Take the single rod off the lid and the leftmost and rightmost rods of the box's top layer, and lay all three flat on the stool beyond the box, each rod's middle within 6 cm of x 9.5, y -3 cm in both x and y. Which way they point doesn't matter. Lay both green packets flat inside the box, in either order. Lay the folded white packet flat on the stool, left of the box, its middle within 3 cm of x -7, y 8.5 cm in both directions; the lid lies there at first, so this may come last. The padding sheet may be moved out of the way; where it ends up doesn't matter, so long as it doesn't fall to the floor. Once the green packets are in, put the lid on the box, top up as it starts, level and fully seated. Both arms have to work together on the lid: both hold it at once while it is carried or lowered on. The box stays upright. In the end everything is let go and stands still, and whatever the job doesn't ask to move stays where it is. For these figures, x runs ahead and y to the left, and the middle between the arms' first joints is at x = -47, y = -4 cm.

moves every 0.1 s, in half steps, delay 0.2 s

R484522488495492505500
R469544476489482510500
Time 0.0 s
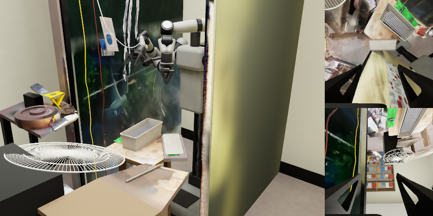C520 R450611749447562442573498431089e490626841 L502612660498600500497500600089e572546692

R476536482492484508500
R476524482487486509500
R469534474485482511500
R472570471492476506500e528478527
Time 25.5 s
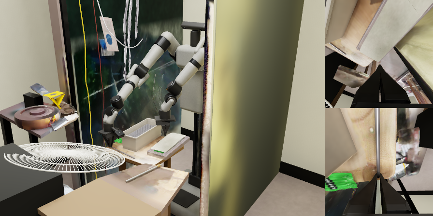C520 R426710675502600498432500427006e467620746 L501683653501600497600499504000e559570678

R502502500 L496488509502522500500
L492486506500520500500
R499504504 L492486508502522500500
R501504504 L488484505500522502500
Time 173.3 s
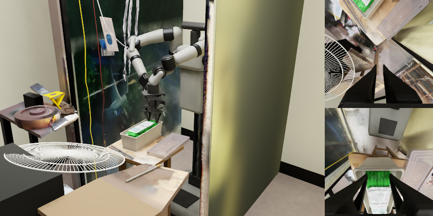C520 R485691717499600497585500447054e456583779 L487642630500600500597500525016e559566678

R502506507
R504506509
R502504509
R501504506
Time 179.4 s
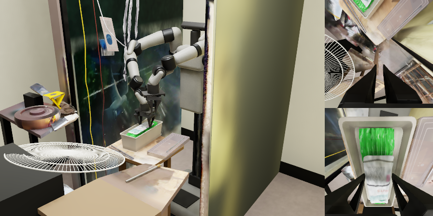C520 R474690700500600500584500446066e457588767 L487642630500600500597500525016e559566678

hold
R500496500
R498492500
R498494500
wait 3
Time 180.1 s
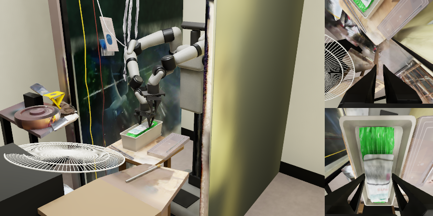C520 R474689699500600500584500446066e457588767 L487642630500600500597500525016e559566678

hold
R501498502500500498460
R502498500500500498460
R502500500500498500460
R500500500500498500460
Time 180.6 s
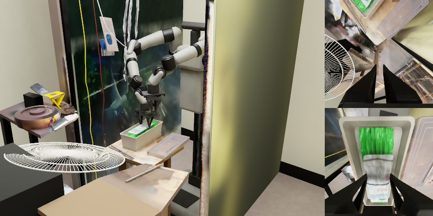C520 R474689699500600500584500446055e457588767 L487642630500600500597500525016e559566678

R500500502500500500460
hold
hold
R507476496
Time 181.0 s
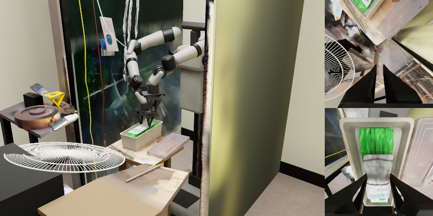C520 R474689699500600500584500446055e457587767 L487642630500600500597500525016e559566678

R514452493
R538460480
R550484473500500502490
R566500473
R556502483
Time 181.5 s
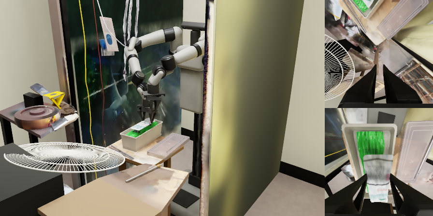C520 R479682696499600499584500445055e458585766 L487642630500600500597500525016e559566678

R551504484500496500490
R557504479
R568504475
R558502481e506524475
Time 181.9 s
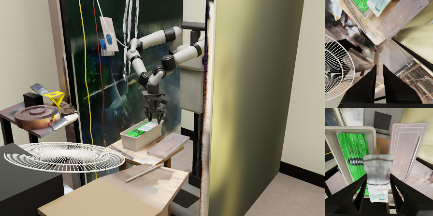C520 R489682691499600499584500446055e459587760 L487642630500600500597500525016e559566678

R552506482e508528475
R559510477
R568514473502498500490
R554538482
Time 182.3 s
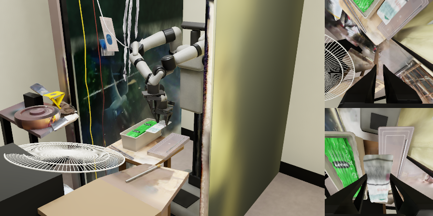C520 R501683687499600499585500447055e462591755 L487642630500600500597500525016e559566678

R520562493
R502568499
R500560502
R503546497
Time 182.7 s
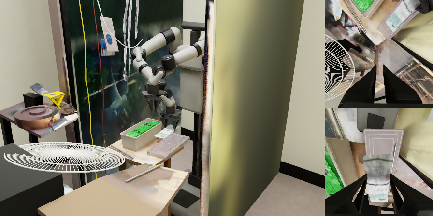C520 R508692685499600501586501449055e465597749 L487642630500600500597500525016e559566678

R507536498
R502532499
R498526500e501524502
R500520498e500522502
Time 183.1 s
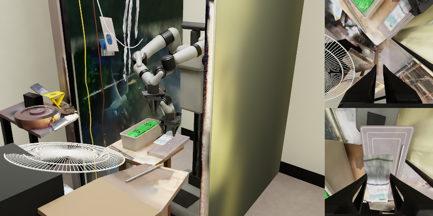C520 R508699685500600501586501449055e465603748 L487642630500600500597500525016e559566678

R500518500
R494518499
R497518497
R500518498
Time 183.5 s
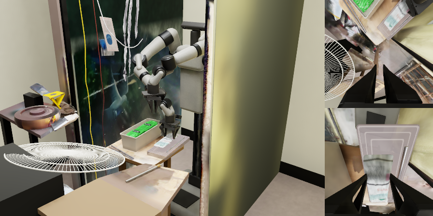C520 R508702685500600501586501448055e466606748 L487642630500600500597500525016e559566678

R502512499
R502508500
R500504500
R500504500
